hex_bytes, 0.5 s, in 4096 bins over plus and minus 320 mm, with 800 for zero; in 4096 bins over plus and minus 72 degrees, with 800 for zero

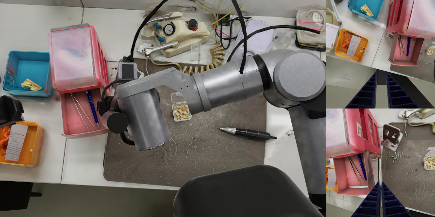R -108 860 218, -27 91 32, 96 27 5, 8. L -333 778 171, 11 98 19, 93 -17 32, 20. Camera 1072, 0 97 25, 100 0 0

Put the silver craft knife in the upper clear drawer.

7B16797DE8E57C2712FFF800800800800800800CD6
